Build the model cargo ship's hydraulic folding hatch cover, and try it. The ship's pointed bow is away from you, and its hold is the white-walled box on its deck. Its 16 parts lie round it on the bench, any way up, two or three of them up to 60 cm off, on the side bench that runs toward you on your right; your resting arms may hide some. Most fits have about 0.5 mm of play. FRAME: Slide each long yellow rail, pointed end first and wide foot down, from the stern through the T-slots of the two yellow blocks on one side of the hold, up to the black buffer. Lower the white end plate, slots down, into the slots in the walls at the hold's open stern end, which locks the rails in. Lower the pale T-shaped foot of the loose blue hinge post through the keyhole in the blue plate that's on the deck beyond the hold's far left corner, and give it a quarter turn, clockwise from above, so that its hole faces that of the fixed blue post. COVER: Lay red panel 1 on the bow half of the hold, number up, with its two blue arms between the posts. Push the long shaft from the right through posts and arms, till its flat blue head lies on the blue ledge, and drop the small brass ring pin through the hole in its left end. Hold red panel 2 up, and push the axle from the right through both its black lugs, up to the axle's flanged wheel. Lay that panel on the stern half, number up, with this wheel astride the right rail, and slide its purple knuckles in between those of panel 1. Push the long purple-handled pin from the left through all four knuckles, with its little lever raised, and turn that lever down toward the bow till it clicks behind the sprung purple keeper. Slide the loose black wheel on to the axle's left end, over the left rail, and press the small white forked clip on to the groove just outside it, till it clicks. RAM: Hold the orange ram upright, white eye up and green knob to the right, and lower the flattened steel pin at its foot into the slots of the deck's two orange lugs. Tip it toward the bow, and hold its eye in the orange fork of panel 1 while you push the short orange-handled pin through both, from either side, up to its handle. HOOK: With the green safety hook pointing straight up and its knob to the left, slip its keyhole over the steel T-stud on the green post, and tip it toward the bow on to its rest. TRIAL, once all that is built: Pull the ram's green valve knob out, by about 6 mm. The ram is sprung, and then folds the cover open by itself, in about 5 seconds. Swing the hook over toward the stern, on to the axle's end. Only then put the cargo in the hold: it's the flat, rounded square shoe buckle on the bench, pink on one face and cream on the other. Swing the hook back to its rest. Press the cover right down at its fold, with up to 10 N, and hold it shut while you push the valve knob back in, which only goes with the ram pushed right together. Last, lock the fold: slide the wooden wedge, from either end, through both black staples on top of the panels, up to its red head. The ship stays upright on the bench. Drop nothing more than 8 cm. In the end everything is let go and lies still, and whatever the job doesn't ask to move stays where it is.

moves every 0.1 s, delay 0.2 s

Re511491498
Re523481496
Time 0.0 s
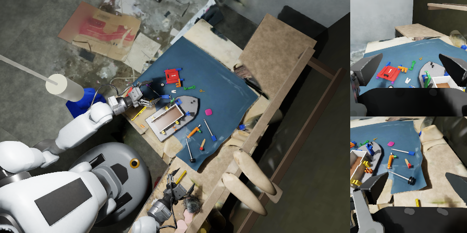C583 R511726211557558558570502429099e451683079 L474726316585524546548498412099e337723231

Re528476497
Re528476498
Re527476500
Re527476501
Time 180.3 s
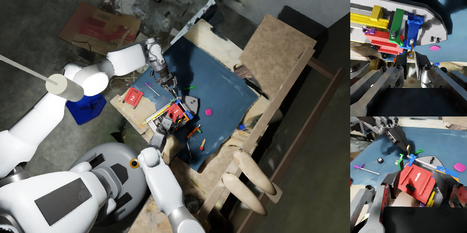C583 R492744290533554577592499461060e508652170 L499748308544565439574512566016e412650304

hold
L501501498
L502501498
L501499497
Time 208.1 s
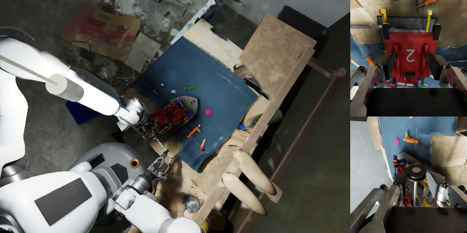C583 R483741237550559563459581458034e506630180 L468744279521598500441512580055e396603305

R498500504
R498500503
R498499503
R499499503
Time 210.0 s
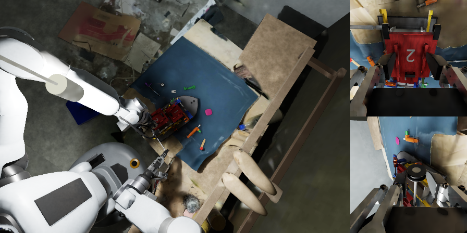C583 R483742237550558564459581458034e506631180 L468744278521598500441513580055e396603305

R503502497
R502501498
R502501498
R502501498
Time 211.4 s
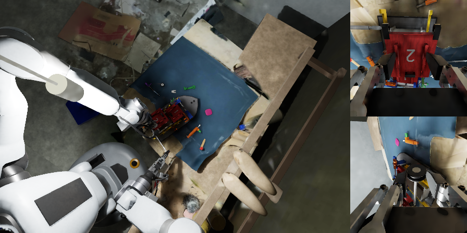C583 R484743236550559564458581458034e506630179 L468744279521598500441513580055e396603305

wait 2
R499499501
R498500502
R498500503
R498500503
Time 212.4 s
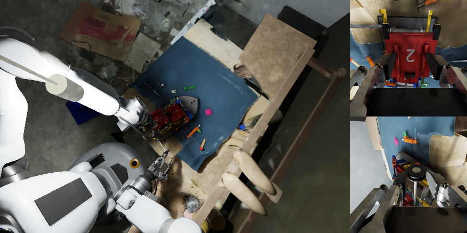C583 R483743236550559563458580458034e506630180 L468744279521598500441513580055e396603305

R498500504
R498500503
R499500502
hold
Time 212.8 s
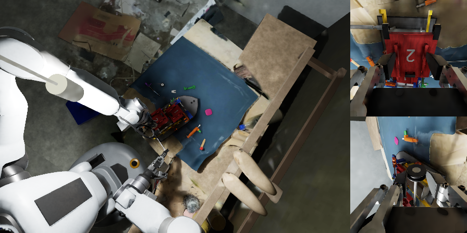C583 R483743237550559563458580458034e506631180 L468744279521598500441512580055e396603305

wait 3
R498501504
R496501506
R495501506
R496501505
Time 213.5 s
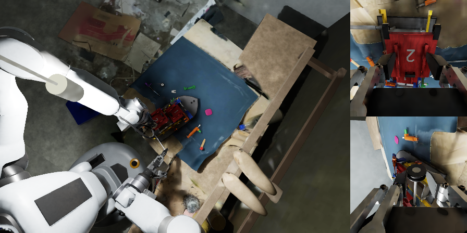C583 R482743239550559564458580458034e506632181 L468744279521598500441512580055e396603305

R496501505
R496501506
R495501506
R496501506
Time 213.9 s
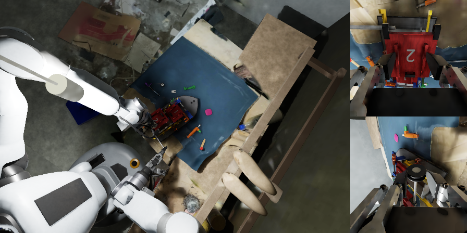C583 R480743241550559564458580458034e505633183 L468744279521598500441512580055e396603305

R496501506
R496501506
R495501506
R496501505
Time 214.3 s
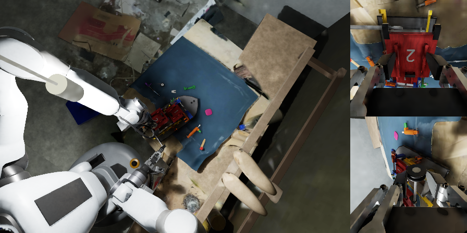C583 R478743243550559564458580458034e504634185 L468744279521598500441512580055e396603305

R496501505
R495501506
R495501506
R496501506
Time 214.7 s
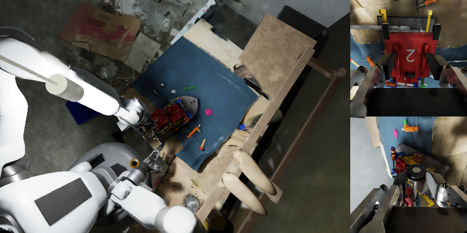C583 R477744245550559563458581458034e503635187 L468744279521598500441512580055e396603305

R496501506
R495501506
R495501506e496499508
R496501505e496498508
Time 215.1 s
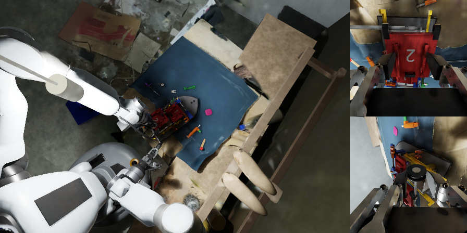C583 R475744248550559564458580458034e502636189 L468744279521598500441512580055e396603305

R496501505
R495501506
R495501506
R495501505
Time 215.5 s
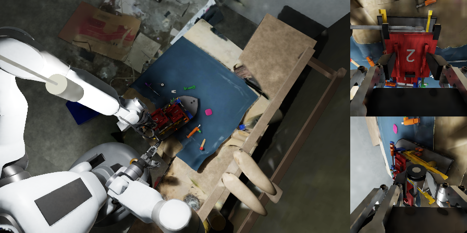C583 R473744250550559563458581458034e501637191 L468744279521598500441512580055e396603305

R496501505
R496501505
R497501503
R498501502
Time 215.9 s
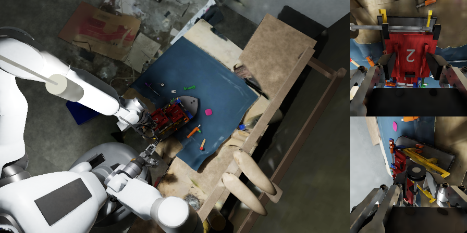C583 R472745252550559564458581458034e500638193 L468744279521598500441512580055e396603305

R498500502
R497500503
R497501503
R497501504
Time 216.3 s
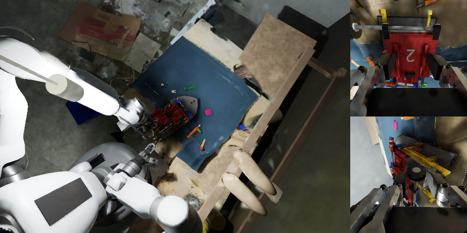C583 R471745253550559563458581458034e499638194 L468744279521598500441512580055e396603305

R496501505
R495501506
R494501507 L501500498
R494501507 L501500498
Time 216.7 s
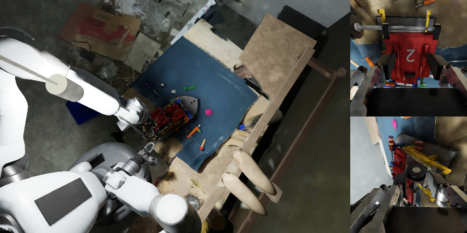C583 R470745254550559563458580458034e499639195 L467745279520598501440512579055e396603305

R494501506
R494501506
R494501506
R495501505
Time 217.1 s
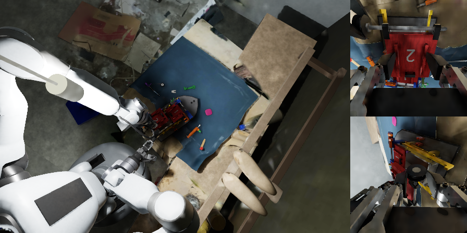C583 R468746257550559563458581458034e497640197 L468744278521598500441513580055e396603305

R495501505
R495501506e495498507
R494501506e495498507
R495500505
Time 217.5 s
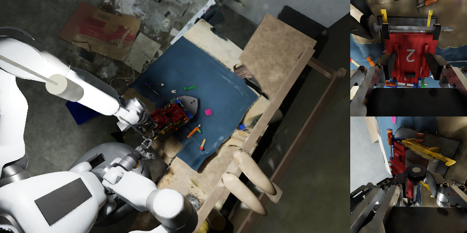C583 R467746259550559563458581458034e496641198 L468744278521598500441513579055e396603305

R496500504
R496500504
R496501505
R496501505
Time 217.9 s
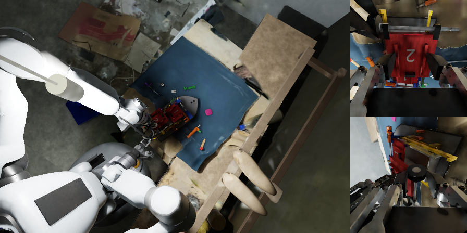C583 R466746261550559563458580458034e495641200 L468744278521598500441513579055e396603305

R496500505
R496500503 L501499498
R496500502 L501499497
R497499502 L501499497
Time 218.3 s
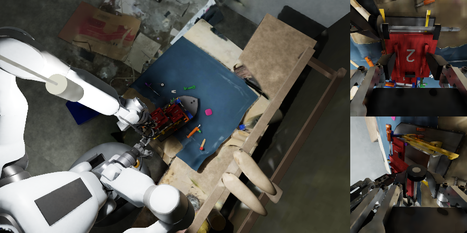C583 R465747262550559563458580458034e494642201 L467745279520598501440512579055e396603305

R497499502 L501499497
R497499502 L502499497
R497499502 L502499497
R497499502 L501499497
R497499502 L501499497
R499500501500500501514 L502499497
R500500500500500500512 L502499497
R500500500500500500509 L501499497
L499500499
hold
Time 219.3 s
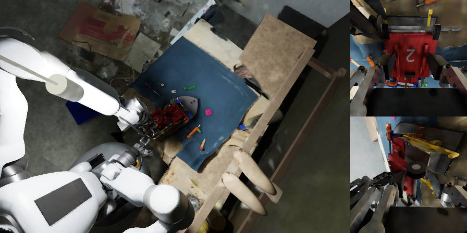C583 R465746262550559563458581458044e494642201 L468744279521598500441513580055e397603305

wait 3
R509499488
R517497477
R515489476496503502516
R508482481493505504516
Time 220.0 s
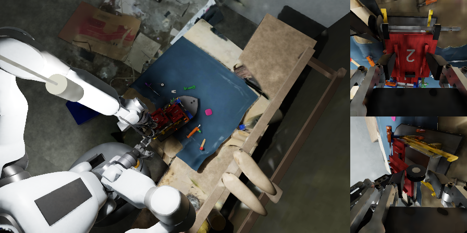C583 R469746258550559563458581458044e496639198 L468744278521598500441513579055e397603304

R504485485492506507511 L503503496502501502490
R504497480490509510500e500463496 L506506492505501504490
R504501480489510510500e497463498 L510518489507500505490
R503498484490509510500 L509529491508500506490
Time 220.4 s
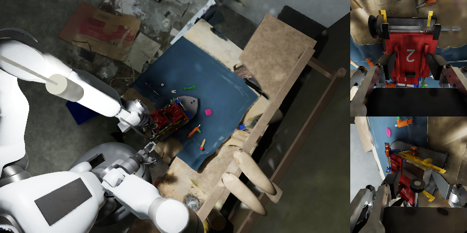C583 R471744247549573548445569452059e500629193 L469745277518598503441508580055e401604302

R502498491495505506500 L505522495505500504490e520524498
R502498492495506507500e499480494 L504507500e499517509
R499501483491509511500e498474492 L502500502
R502496487493511511500
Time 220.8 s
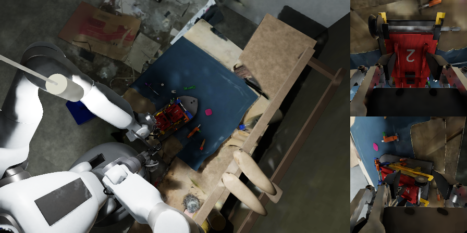C583 R471745240543584532432554450059e500619189 L471753274512599511441499581055e411609299

R501497487493511512500
R499497487493511513500e499476486 Le493508508
R499495489494511513500e495471490 Le492510509
R500493492495511512500
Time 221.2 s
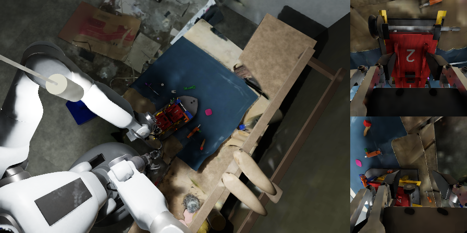C583 R469745233529594515416533457059e501612183 L471752275513599511441499581055e410611301

R499494492495512512500
R497493494496513513500e497482489
R496492496497513513500e493478492
R500491498497513512500 Le495506506
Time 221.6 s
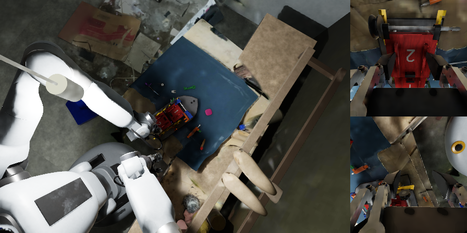C583 R465743228511599503405511471059e501604177 L471753274513599511441499580055e408613303

R498492498497513513500 Le494507506
R498491501498514512500e496486492
R496490503498514512500e491481497
R501489504499514511500
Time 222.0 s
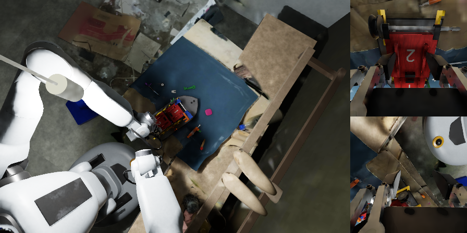C583 R462739226491600497401490490059e501600172 L471753274513599511441499580055e407615304

R502489505499515511500
R501488506499515512500e496489494
R500488508500515512500e492485499 Le496505504
R506488509500515509500 Le496505505
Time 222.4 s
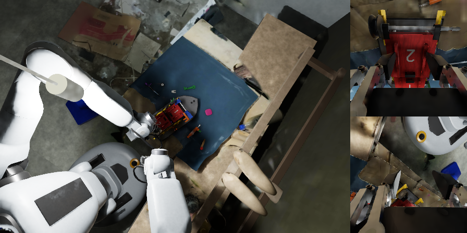C583 R459734228471596499405472511059e500596169 L471753274513599511441499580055e407615304

R505488509500516509500
R505488510500516510500
R506488510500516510500e495492500
R507489511500515509500e492489505
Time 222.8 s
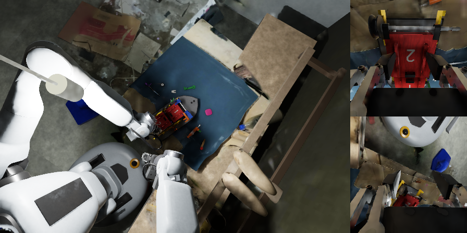C583 R460729232458590507415458532059e499593167 L471753274513599511441499580055e406616305

R510492509500512506500
R508494507500510505500
R504496503500505503500e496495504
R504497502500504502500e494493507
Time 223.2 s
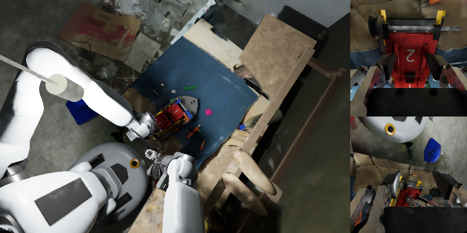C583 R461725236449585515428449547059e498591166 L471753274513599511441499580055e406617305

R506497504499506502500 Le497504503
R507496505499507503500 Le496504504
R506496505500507503500
R506496505500507504500
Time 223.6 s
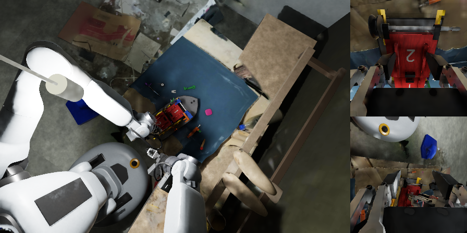C583 R462723237447583518434446552059e497590167 L471753274513599511441499580055e406617305

R504497503500504502500e497497502
R502499501e496496504
hold
hold
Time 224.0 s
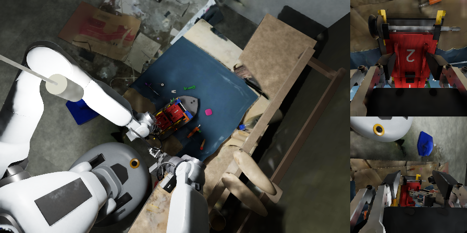C583 R464722239445581522439444556059e497590166 L471753274513599511441499580055e406618306

hold
R504496505500507504500
R509491509500514508500
R514493507499517508500
R514496505499517508500
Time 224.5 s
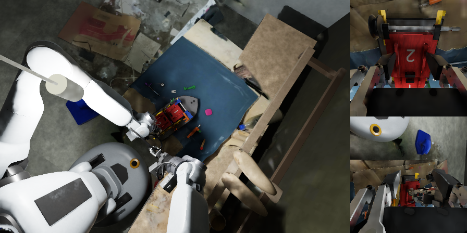C583 R465720241443577528449440562059e497589166 L471753274513599511441499580055e406618306

R513497503498516508500
R512498503498517509500
R509501502498517509500
R507504500498517508500
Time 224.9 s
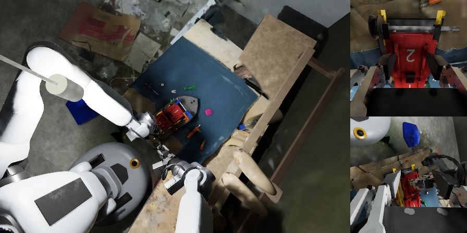C583 R470717244442570541474436573059e498590163 L471753274513599511441499580055e406618306

R504505500497516508500
R503505499497516509500
R503505500497516509500e508509484
R503505500497517509500e509511480
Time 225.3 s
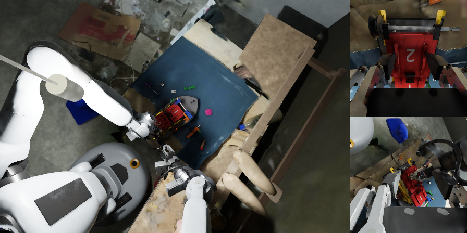C583 R473718246446564555505438578059e500592159 L471753274513599511441499580055e406618306

R502504502498516509500
R501505501497516509500
R503507499497516509500e508513481
R502506499497516510500e509516476
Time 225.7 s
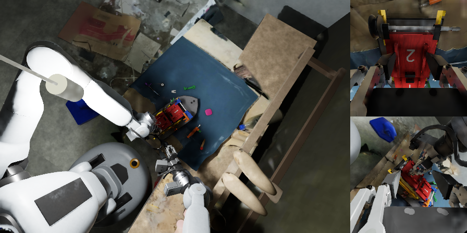C583 R475719248452560564529442576059e502596154 L471753274513599511441499580055e406618306

R503505501498516511500
R503505501498515510500
R505508499497516509500
R504508499497516510500e506516479
